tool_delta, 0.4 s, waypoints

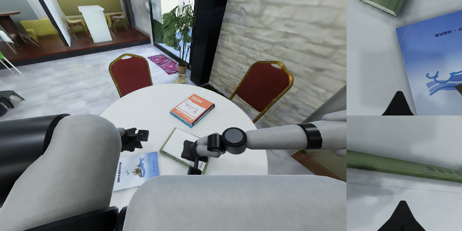R 63 527 248, -27 95 18, -94 -29 15, 0. L -161 524 295, 44 90 7, -6 11 -99, 0. Base. Camera 590, 0 72 69, 100 0 0

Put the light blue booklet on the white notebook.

R515547515497498481500 L446549475495495553500 B500500500
